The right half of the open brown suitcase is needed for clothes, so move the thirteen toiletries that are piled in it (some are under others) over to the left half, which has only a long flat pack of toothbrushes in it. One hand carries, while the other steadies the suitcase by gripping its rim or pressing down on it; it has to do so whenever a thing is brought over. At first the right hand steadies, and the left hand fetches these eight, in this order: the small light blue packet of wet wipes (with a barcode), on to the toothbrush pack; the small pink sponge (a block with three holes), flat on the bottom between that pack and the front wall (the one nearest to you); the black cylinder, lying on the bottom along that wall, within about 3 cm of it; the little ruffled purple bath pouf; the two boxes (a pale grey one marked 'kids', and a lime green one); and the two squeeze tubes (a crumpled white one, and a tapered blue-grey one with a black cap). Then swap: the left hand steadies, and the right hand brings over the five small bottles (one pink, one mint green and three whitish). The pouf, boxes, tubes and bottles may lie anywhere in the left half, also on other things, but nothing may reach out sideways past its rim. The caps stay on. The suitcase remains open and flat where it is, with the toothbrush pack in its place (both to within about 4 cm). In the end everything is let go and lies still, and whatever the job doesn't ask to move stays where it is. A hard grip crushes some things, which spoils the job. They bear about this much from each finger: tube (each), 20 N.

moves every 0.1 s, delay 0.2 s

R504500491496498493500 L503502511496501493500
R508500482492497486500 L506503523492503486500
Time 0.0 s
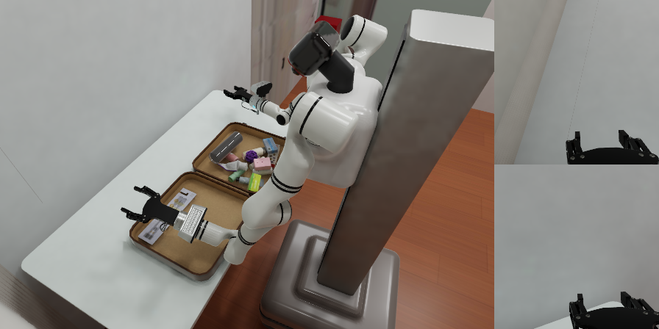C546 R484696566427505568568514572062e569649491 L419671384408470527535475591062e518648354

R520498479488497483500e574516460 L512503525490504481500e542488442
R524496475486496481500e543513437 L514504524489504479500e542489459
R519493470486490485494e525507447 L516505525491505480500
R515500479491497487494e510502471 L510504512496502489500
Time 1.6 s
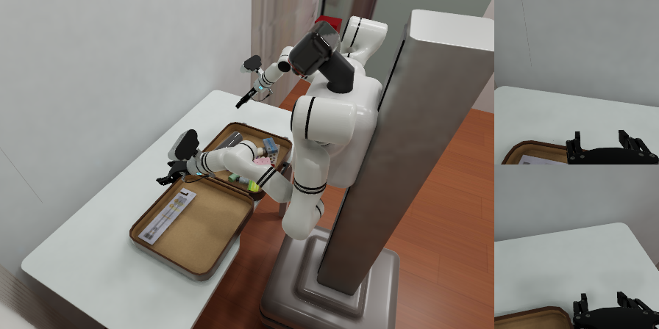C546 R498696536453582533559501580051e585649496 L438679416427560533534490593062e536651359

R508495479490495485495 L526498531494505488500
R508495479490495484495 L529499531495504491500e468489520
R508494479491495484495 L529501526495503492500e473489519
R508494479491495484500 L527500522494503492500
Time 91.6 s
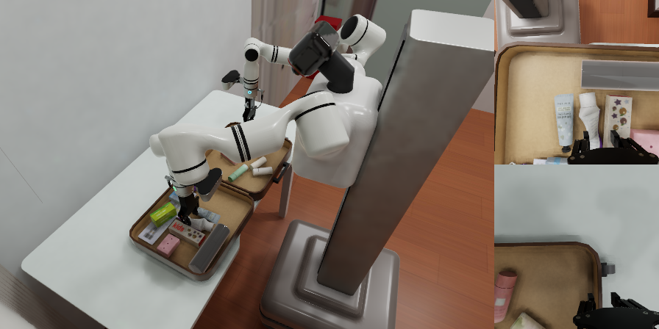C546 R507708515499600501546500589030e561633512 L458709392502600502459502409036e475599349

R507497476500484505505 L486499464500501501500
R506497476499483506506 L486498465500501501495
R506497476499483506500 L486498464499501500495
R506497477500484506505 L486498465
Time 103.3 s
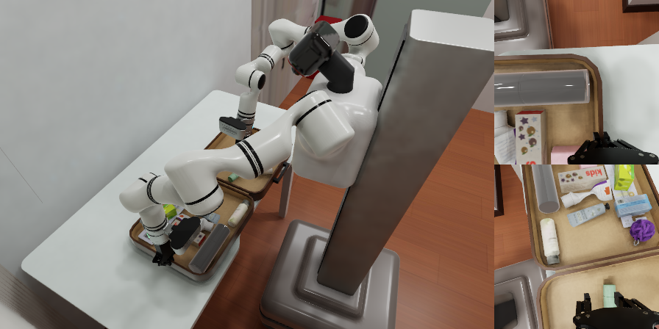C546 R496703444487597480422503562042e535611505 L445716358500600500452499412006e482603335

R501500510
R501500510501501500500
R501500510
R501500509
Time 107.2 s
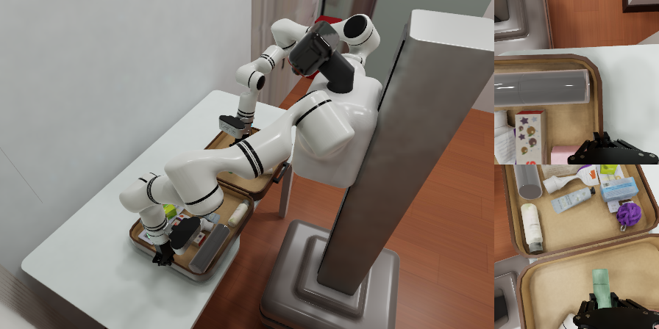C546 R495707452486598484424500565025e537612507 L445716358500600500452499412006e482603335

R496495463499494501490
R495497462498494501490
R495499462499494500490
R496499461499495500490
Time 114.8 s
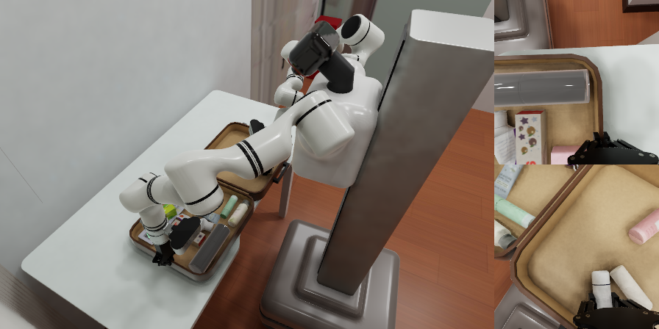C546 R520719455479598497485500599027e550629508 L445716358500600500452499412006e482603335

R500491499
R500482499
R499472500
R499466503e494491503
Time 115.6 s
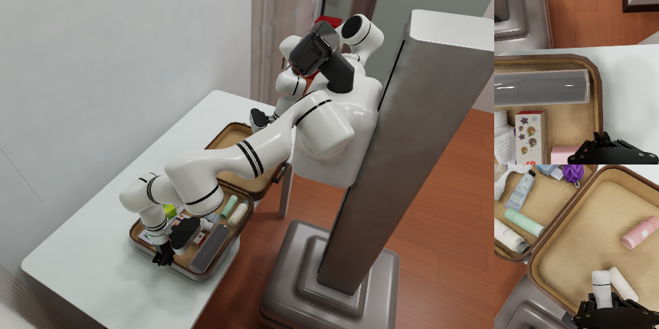C546 R521708454479598496485500599027e548626509 L445716358500600500452499412006e482603335

hold
R491493496501492501490
R483486491502484502490
R474485486501484503490
R472489484501485503490
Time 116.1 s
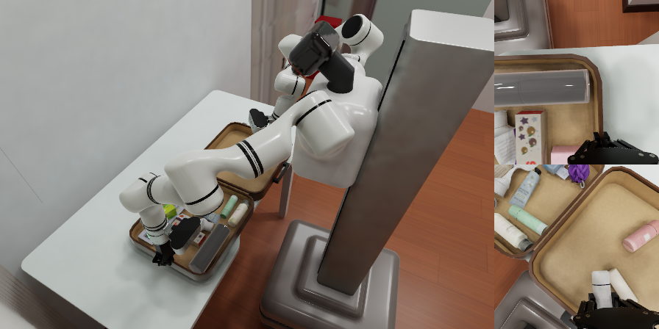C546 R519706453479598496477499597027e546624508 L445716358500600500452499412006e482603335

R470493483501487503490
R471495480501488502490
R471497479500488502490
R471498479500488502490
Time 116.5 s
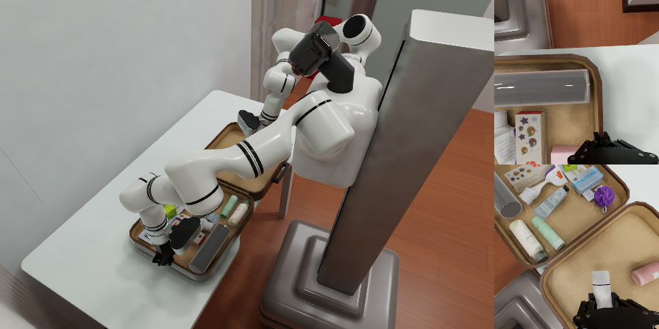C546 R508702448477597494457496590027e538618505 L445716358500600500452499412006e482603335

R472499480500488502490
R472499478500487502490
R471499479500488502490
R471499479500488502490
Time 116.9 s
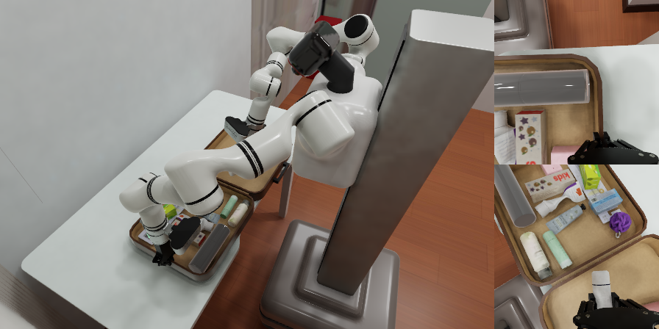C546 R496702440476597491441493581027e533615499 L445716358500600500452499412006e482603335

R472500479500489502490
R472500478500490502490
R472501478500489502490
R473503478500487502490
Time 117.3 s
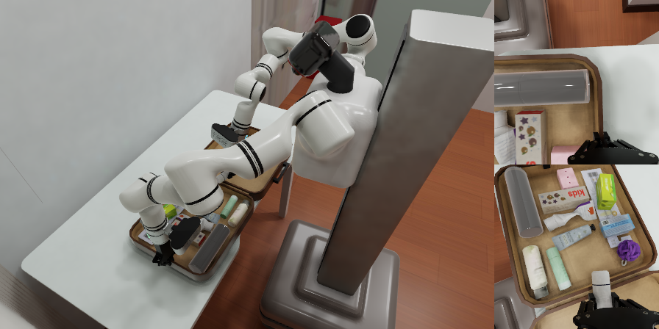C546 R484702433475596488428490569027e528613491 L445716358500600500452499412006e482603335

R479508481501485502490
R484512484501483502490
R491520489500489501490
R494526493499497501490
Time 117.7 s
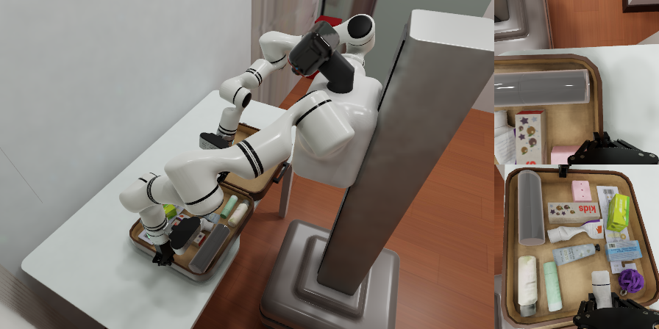C546 R474704427475596485416486552027e526613482 L445716358500600500452499412006e482603335

R499529496
R500527498e502508488
R501517498e500502492
R500508497
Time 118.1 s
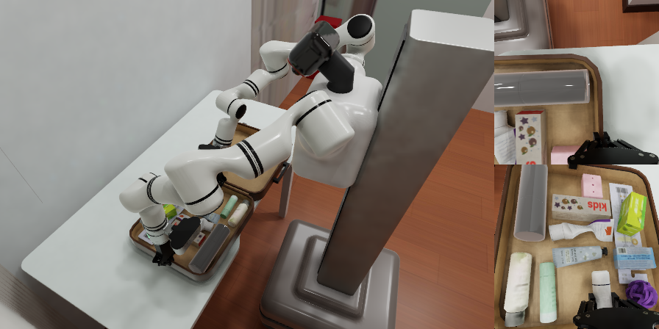C546 R471714425475595483413485546027e527617477 L445716358500600500452499412006e482603335

R499507497
R501505499500500499514
R501502498499500499510
R500500498499500500507
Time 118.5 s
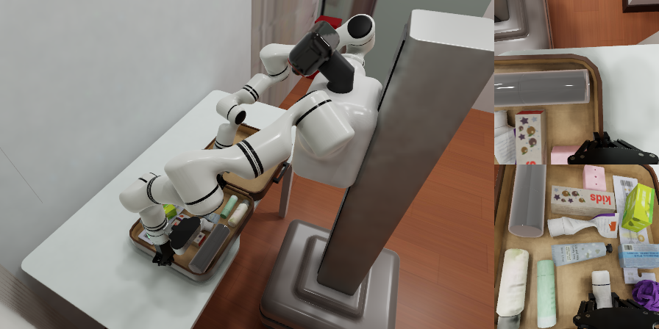C546 R471718425475595483413485546028e527618475 L445716358500600500452499412006e482603335

hold
hold
hold
R502487499
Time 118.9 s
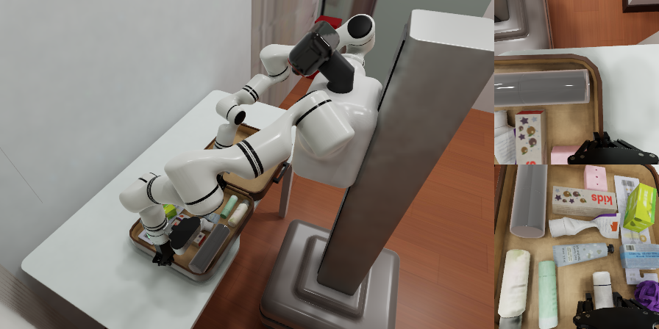C546 R471719425475595482412486546037e527618475 L445716358500600500452499412006e482603335

R504472498
R500479501
R496492503e496490502
R499499502e498495499
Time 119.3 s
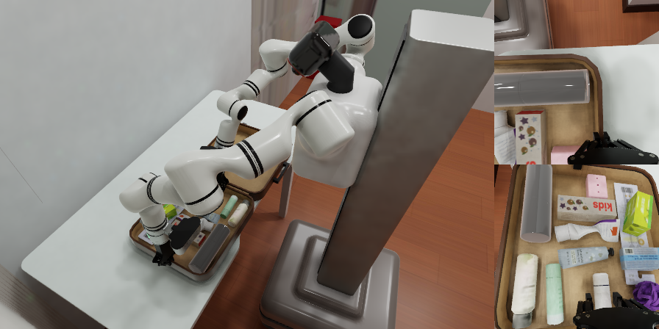C546 R472713424476595482412487547037e526616477 L445716358500600500452499412006e482603335

R498498500
R498498500
hold
hold
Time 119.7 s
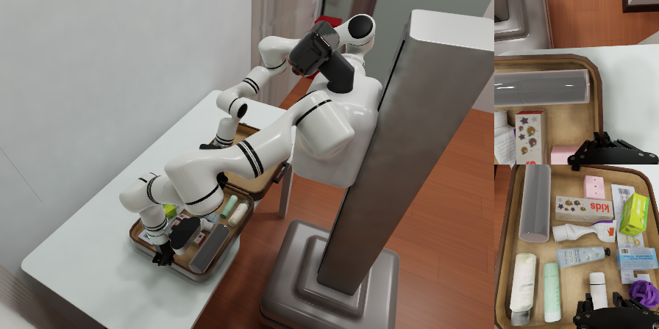C546 R472712424476595482412486546037e525614477 L445716358500600500452499412006e482603335

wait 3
R502495506502492499500
R504489512503484498500
R503487519503483498500
R504488523503484498500
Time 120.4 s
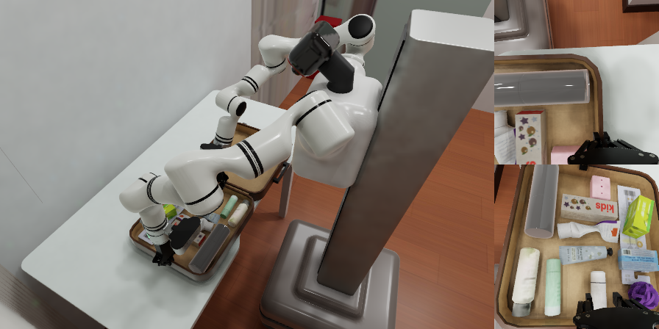C546 R473711426478596482408486537037e525613479 L445716358500600500452499412006e482603335

R506490527502484498500
R507491530502483498500
R508494534503485498505
R508495534502486498505
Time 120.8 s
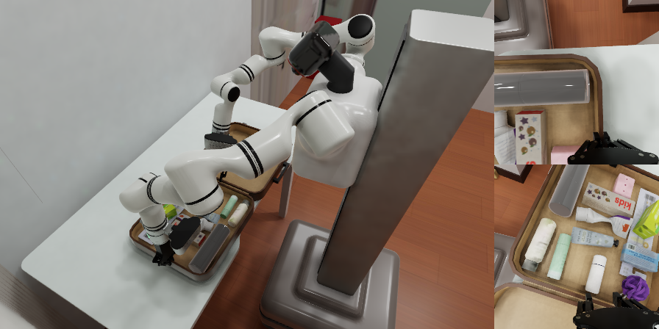C546 R475706435485597481401487510037e525609485 L445716358500600500452499412006e482603335

R509497533502484497505
R508498533503484497500
R508498530503484498500
R508497530503483498500
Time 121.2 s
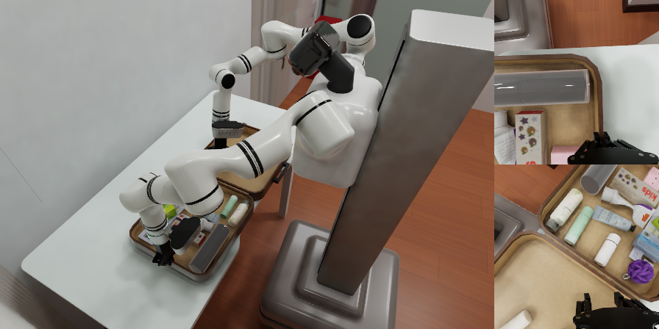C546 R478704448493598483402490484042e527608492 L445716358500600500452499412006e482603335

R508497531503483497500
R508497531503484497500
R505498517501491499500
R504498514501492499505
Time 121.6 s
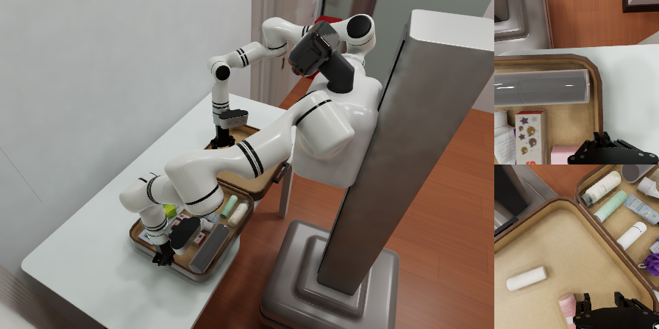C546 R482703461500599487410495458042e527606494 L445716358500600500452499412006e482603335

R505499516501489499505
R504499519502490499500
R503499511501495499500
R503500509501496499500
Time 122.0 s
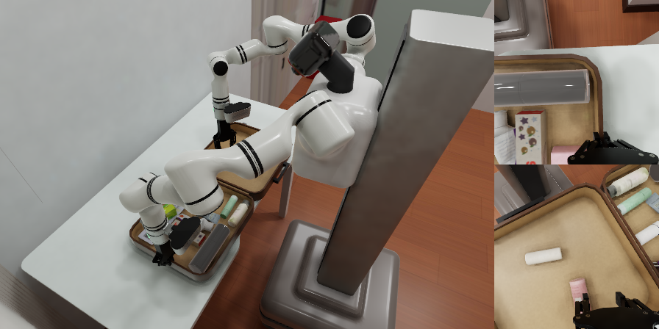C546 R484702468504599489417497444046e528605496 L445716358500600500452499412006e482603335

R503500509501494499500
R503499510501495499500
R502499508501496499500
R502500507501496499500
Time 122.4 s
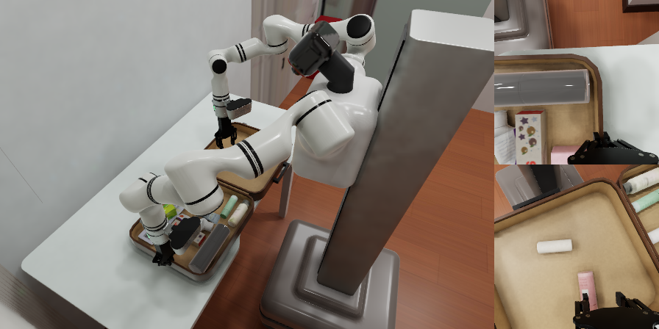C546 R485702472505599491422498438047e528605496 L445716358500600500452499412006e482603335

R502500506500496500500
R503500505500496500500
R502500506501497499500
R501500503
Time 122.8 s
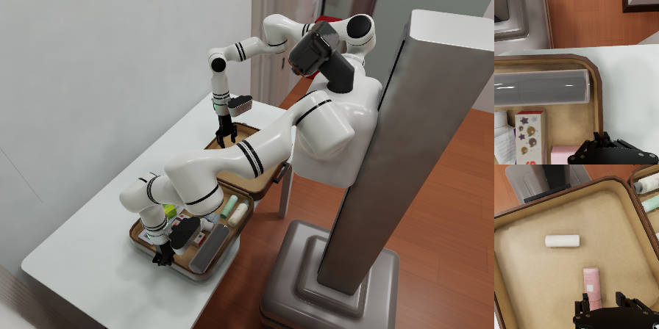C546 R485702475507599492426500433047e528605496 L445716358500600500452499412006e482603335

hold
R501501498
R501501499
R501501499
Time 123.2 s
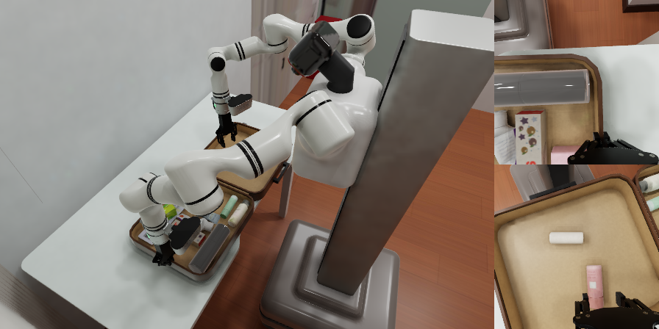C546 R486702477507599493427501431047e528605496 L445716358500600500452499412006e482603335

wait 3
R501512499
R501523498499500501500
R502529498
R502528499
R502527498
R502525496
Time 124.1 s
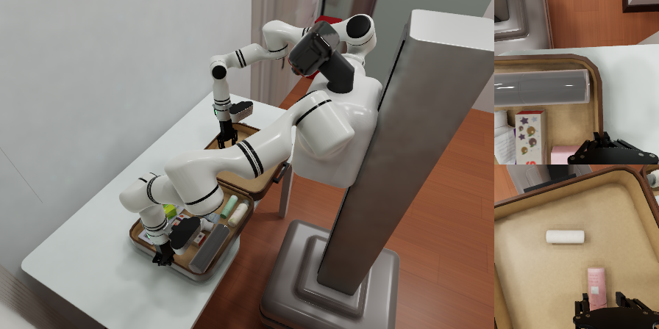C546 R486710476507599492428500431047e528609494 L445716358500600500452499412006e482603335

R502519497
R501512498
R500506500500500500471
R499502499500500500471
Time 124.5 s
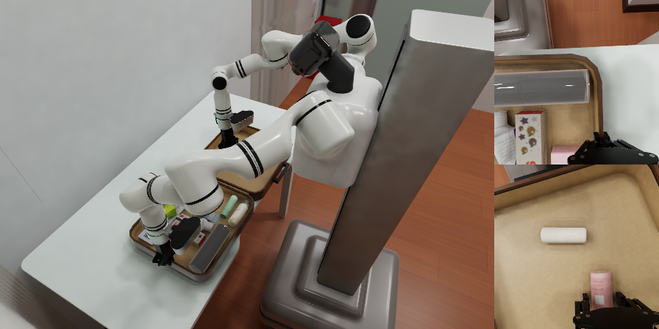C546 R487718475507599492428500431047e528614489 L445716358500600500452499412006e482603335

R498500498500500500480
R498500498500500500487
R499500499500500501487
R499500499500500501487
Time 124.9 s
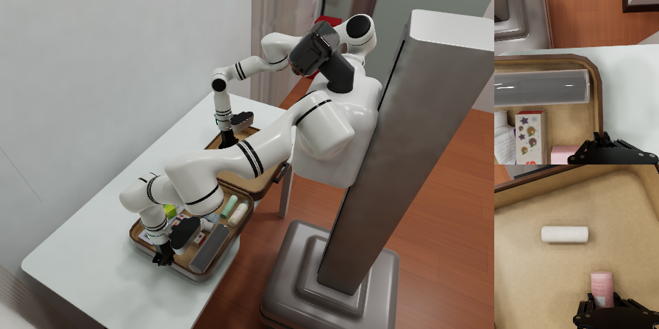C546 R487720476508599493428501431031e528615488 L445716358500600500452499412006e482603335

R499491503
R499482503
R499470502
R499464504
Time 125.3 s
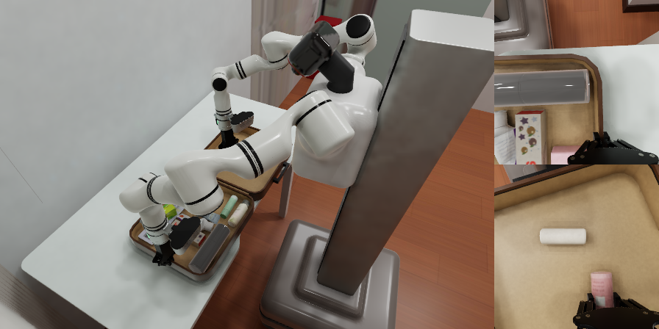C546 R487718474507599492427500431031e528614489 L445716358500600500452499412006e482603335

R498476504
R498491502
hold
hold
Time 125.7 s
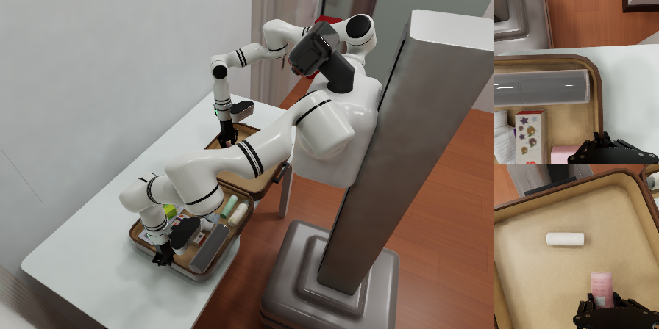C546 R487708475507599493428500431031e528608495 L445716358500600500452499412006e482603335

hold
hold
hold
R499499487498508502490
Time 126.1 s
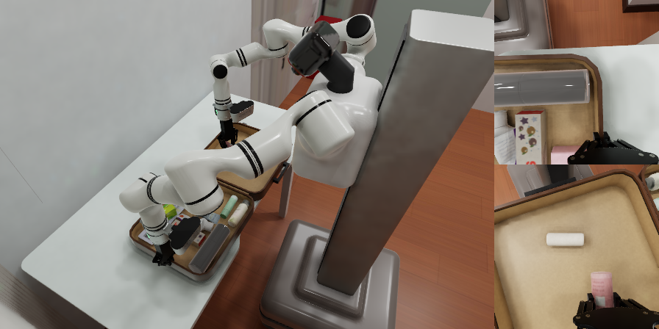C546 R487707475507599493428500431031e529608496 L445716358500600500452499412006e482603335

R497497474497516503490
R496497469497518504490
R495497469498518505490
R496497469497517505490
R496497469497517505490
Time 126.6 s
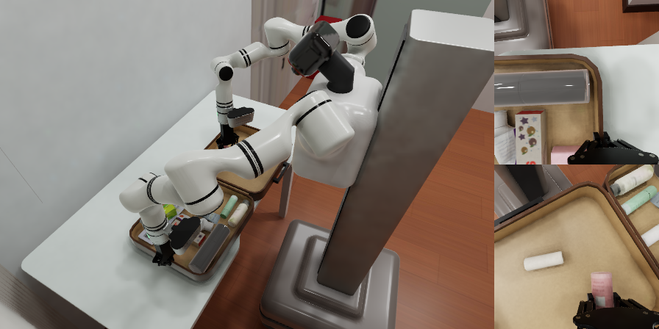C546 R486706465501599488413495451031e529608498 L445716358500600500452499412006e482603335

R496497470498518505490
R496496468498517505490
R496496466497516505490
R496496465497516505490
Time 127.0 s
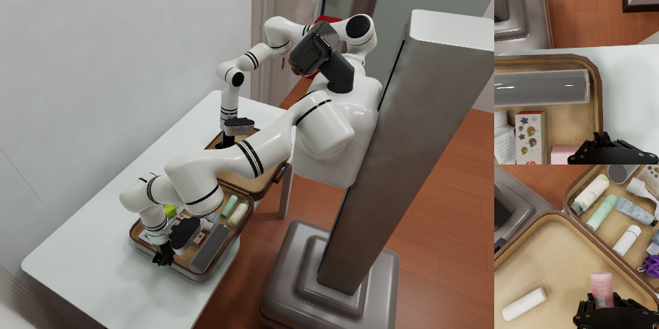C546 R484705452491599487403488478031e529607498 L445716358500600500452499412006e482603335

R497497465497516505490
R497496464497516505490
R497497464497516505490
R497497464498516505490
